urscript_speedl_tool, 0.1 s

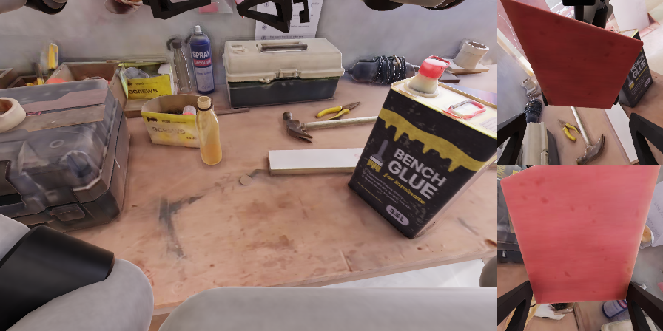R 1 75 447, -94 20 26, 14 -48 87, 78. L -58 58 451, 98 17 -7, -15 49 -86, 89. Base. Camera 439, 0 71 70, 100 0 0

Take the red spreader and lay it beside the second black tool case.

speedl(in_tool([0.014, -0.002, 0.024, 0.01, 0.12, -0.05]), a=5) # right
rq_move(149) # right
speedl(in_tool([0.000, 0.000, 0.000, 0.00, 0.00, 0.00]), a=5) # left
rq_move(0) # left
set_base([0.000, 0.000, 0.00])
